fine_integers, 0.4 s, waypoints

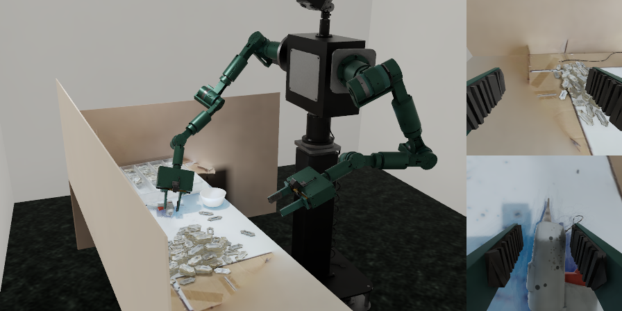R 573 -92 31, 29 50 -81, 96 -15 25, 46. L 352 468 263, 93 0 -38, 1 -100 3, 80. Camera 944 1679 916, -32 -88 -34, -94 34 0
57312,-9159,3086,-20776,-19208,-8691,4588,35243,46834,26273,25921,401,17419,8000

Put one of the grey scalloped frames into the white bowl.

57254,-9116,3608,-20774,-19210,-8693,4596,35242,46835,26271,25922,401,17418,8000
